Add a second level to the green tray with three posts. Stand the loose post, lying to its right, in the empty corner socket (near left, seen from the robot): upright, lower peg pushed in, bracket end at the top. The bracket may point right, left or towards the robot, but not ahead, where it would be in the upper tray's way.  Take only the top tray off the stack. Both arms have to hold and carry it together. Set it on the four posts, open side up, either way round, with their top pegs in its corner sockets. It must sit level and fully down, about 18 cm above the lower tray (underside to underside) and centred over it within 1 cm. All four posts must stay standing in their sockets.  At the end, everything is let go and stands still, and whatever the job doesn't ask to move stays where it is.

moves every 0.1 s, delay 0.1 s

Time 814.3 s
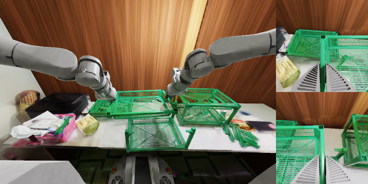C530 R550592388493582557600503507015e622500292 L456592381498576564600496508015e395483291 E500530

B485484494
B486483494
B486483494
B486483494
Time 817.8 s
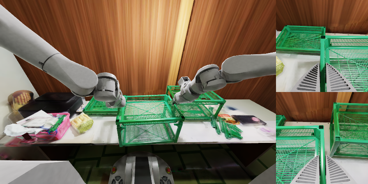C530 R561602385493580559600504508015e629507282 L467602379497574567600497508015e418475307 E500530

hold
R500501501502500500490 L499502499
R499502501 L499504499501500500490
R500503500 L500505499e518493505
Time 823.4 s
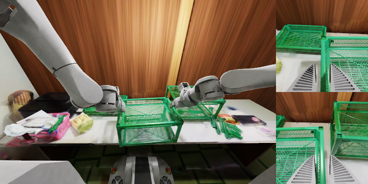C530 R561608386492577563600504508041e629510281 L467609378496571570600497509040e438472312 E500530

R501477496 L500476497
R502470495 L499470496
R502466494 L499466494
R502465492 L499465492
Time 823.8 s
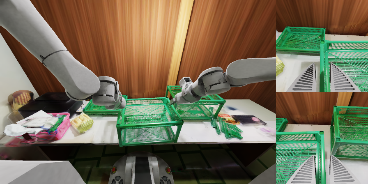C530 R561599384491577563600504509041e630508278 L468599376497572570600496508040e434465305 E500530

R502473494 L499474494
R501482496 L498482496
R501493497 L498492498
R501498498e499495500 L498497500
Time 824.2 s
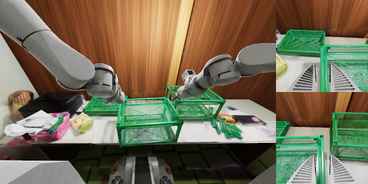C530 R561590382491577564600504509041e631507274 L468590374497571570600496508040e430459297 E500530

R502501498e499495501 L498500499
R500498501 L497500499
L497500500
L498500500
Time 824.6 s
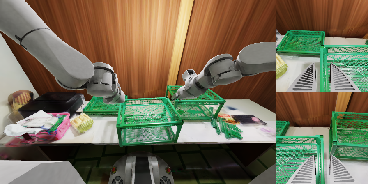C530 R562590382492577563600504509041e631506274 L468590374497571570600496508040e430459296 E500530

L498501500
hold
hold
hold
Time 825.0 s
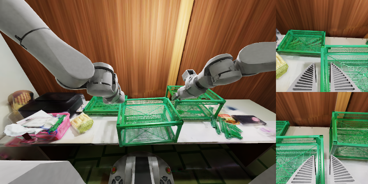C530 R562590382492577563600504508041e631506274 L468590374496571570600496509040e430459296 E500530

hold
hold
hold
hold
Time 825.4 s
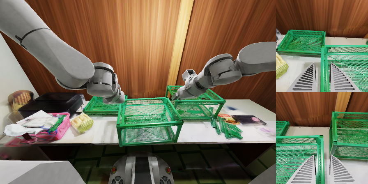C530 R562590382492577563600504508041e631506274 L467590374496572570600497509040e430459296 E500530

hold
hold
hold
hold
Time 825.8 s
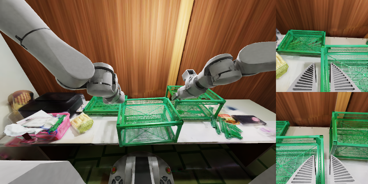C530 R562590382492577563600504508041e631506274 L467590374496572570600497509040e430459296 E500530

hold
hold
hold
hold
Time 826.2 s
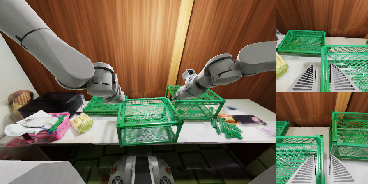C530 R562590382492577563600504508041e631506274 L467590374496571570600497509040e430459296 E500530

done
